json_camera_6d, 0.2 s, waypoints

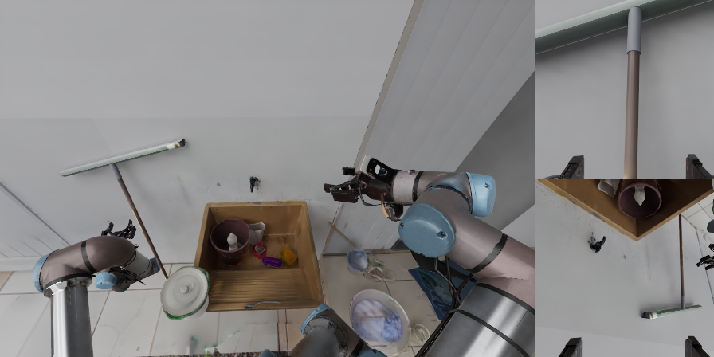R 184 1 649, -62 -10 78, -71 49 -50, 87. L -748 222 1197, -19 -73 66, 98 -15 12, 87. Camera 1166, 2 -70 -71
{"right": {"position": [0.184, 0.001, 0.649], "rotation": [0.335, 0.865, 0.373, -0.713, 0.492, -0.500], "gripper": 0.087}, "left": {"position": [-0.748, 0.222, 1.197], "rotation": [-0.008, -0.673, -0.739, 0.982, -0.145, 0.122], "gripper": 0.087}}

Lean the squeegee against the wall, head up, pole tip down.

{"right": {"position": [0.184, 0.001, 0.649], "rotation": [0.335, 0.865, 0.373, -0.713, 0.492, -0.501], "gripper": 0.088}, "left": {"position": [-0.749, 0.220, 1.194], "rotation": [-0.006, -0.669, -0.743, 0.982, -0.146, 0.123], "gripper": 0.087}}
